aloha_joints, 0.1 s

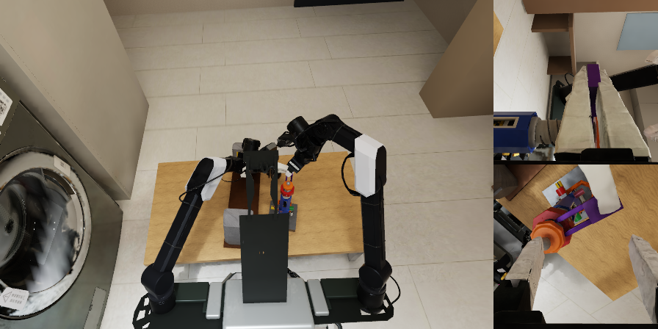R joints 43 102 -118 71 -13 -11, 354 -121 597, 12 24 -96, 73 -68 -7, 68. L joints -36 135 -113 -4 -67 -44, 390 -115 531, -23 -97 1, -1 1 100, 9. Camera -189 39 1439, 56 1 -83, -3 -100 -3
[-0.629, 2.357, -1.980, -0.071, -1.176, -0.768, 0.08, 0.742, 1.785, -2.064, 1.246, -0.229, -0.191, 0.68]

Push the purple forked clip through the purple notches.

[-0.633, 2.337, -1.927, -0.105, -1.175, -0.770, 0.00, 0.742, 1.785, -2.064, 1.246, -0.229, -0.191, 0.69]
